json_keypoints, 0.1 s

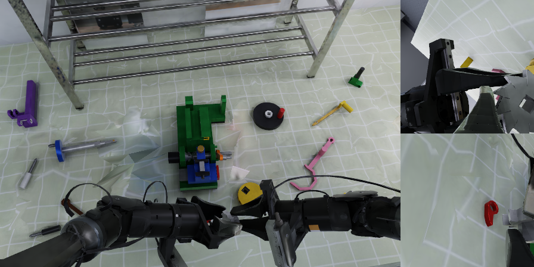R 222 -35 74, 23 84 -49, 74 17 65, 23. L 216 -10 78, -1 -86 -51, 71 36 -61, 52. Camera 92 59 676, 47 -7 -88, -14 -99 0
{"right": {"points": [194.5, -136.2, 132.9, 206.3, -38.9, 60.4, 238.4, -31.4, 88.5]}, "left": {"points": [217.4, 93.2, 139.4, 241.8, 3.2, 55.7, 190.5, -22.6, 99.9]}}

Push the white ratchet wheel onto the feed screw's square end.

{"right": {"points": [194.0, -136.2, 132.6, 214.6, -36.9, 67.8, 229.5, -33.5, 80.8]}, "left": {"points": [218.6, 104.8, 146.6, 243.7, 14.5, 63.3, 192.3, -11.5, 107.9]}}
